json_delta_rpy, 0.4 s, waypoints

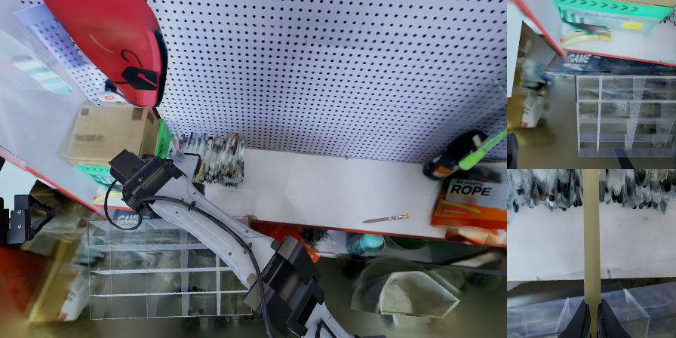R 357 111 123, 37 -9 -92, -15 -99 3, 8. L 266 358 297, 45 -1 -89, 0 -100 1, 98. Camera 108 -30 706, 48 -2 -88, -5 -100 0

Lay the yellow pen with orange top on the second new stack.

{"right": {"position": {"x": 10.4, "y": -1.7, "z": 15.5}, "rotation": {"roll": 0.5, "pitch": -5.5, "yaw": 0.0}, "grip": 0.00}, "left": {"position": {"x": 0.0, "y": -0.2, "z": 0.1}, "rotation": {"roll": 0.0, "pitch": -0.1, "yaw": -0.1}}}
